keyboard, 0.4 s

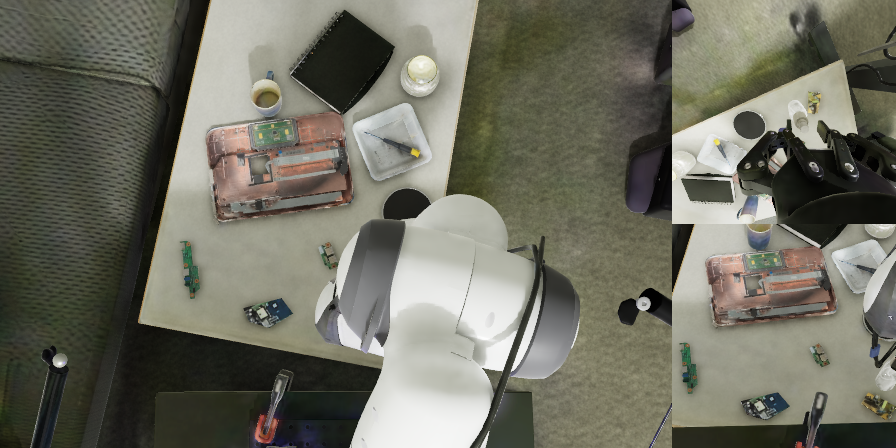R 118 1339 88, -1 100 -2, -57 -2 -82, 50. Camera 1470, 0 99 15, 100 0 0

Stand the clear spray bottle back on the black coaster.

> f9
